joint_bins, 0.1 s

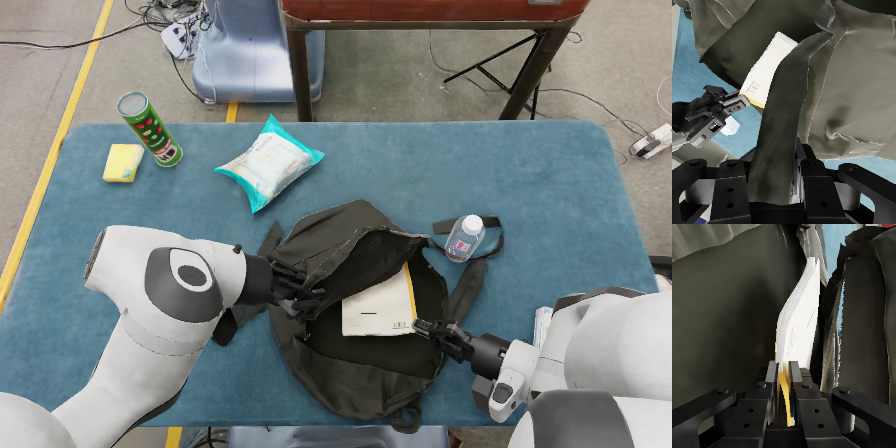R joints 47 17 -63 -169 105 102 60, 326 -173 83, 47 76 -44, 33 31 89, 7. L joints -12 -13 -3 -155 -70 132 -133, 374 27 206, 3 -72 -69, 79 44 -42, 12. Camera 207 -12 867, 40 0 -92, -3 -100 -1

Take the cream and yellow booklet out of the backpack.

128 128 128 128 128 128 128 0 128 128 128 128 128 128 128 1
